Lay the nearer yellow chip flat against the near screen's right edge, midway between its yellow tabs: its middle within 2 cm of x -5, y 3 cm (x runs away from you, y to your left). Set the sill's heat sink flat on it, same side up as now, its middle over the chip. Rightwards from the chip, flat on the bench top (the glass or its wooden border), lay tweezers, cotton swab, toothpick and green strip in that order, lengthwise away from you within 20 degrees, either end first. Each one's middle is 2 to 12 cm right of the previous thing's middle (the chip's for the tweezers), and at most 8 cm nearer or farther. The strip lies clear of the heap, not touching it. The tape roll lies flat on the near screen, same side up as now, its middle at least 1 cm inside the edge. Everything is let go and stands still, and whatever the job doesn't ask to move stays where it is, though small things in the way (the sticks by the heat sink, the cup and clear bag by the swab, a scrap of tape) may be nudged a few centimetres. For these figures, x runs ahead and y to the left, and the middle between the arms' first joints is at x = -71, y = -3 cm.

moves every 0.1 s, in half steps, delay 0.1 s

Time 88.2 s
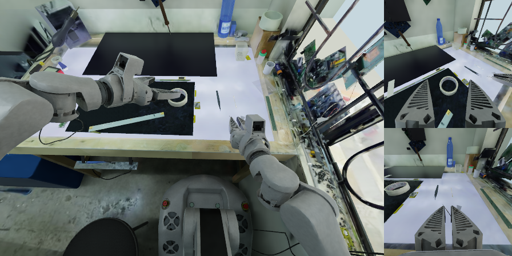C561 R540635332497553585600502502017e562593180 L469607352550559564580499439119e394548222

R498510491497500500483
R496510493497498500486
R496510493
R498508494
R498508494
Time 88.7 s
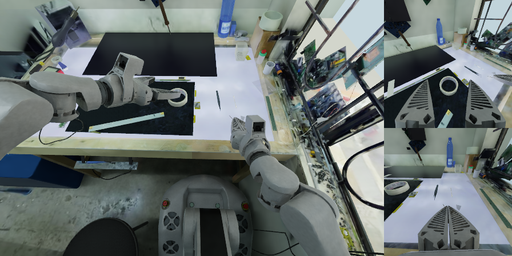C561 R540636332497553585600501502000e563593180 L469607352550559564580499439119e394548222

R509480498
R521450501
R519456508
R506480508
R501494504
R503494503
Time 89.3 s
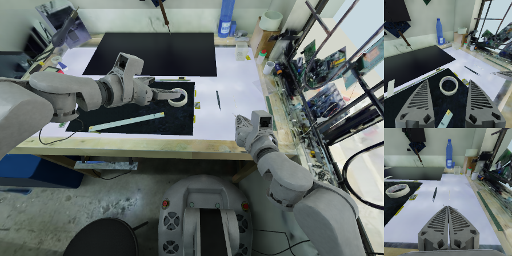C561 R543630331497554584600502503000e563593181 L469607352550559564580499439119e394548222

R503496503
R503496503
hold
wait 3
R521502522500516500500
R540502545500530500500
